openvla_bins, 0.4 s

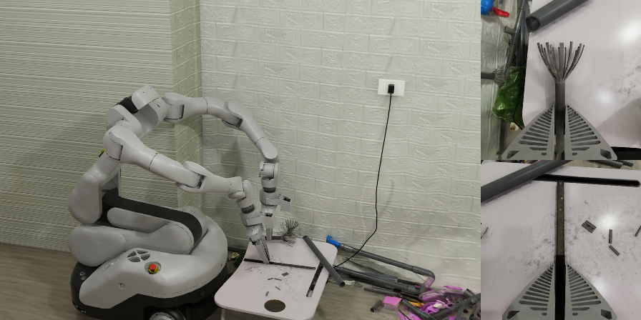R 111 423 2725, 32 90 29, -24 38 -89, 16. L 131 346 2888, 1 90 43, -20 42 -88, 16. Camera 1462, 0 -92 -38

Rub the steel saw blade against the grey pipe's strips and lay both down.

128 128 128 127 128 128 89 128 128 128 128 128 128 90
